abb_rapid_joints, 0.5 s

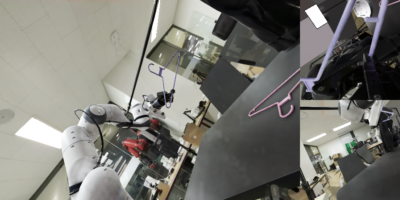R joints 16 30 10 -86 -66 80 64, 650 11 411, 5 -93 -36, 51 34 -79, 7. Camera -58 -566 339, 68 71 18, 46 -22 -86
MoveAbsJ [15.8,30.3,9.7,-85.7,-66.1,79.9,64.0], vmax, fine, tool0;
g_MoveTo 6.8;

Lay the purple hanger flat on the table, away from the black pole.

MoveAbsJ [18.7,37.6,10.8,-76.9,-57.9,76.0,76.7], vmax, fine, tool0;
g_MoveTo 0.0;
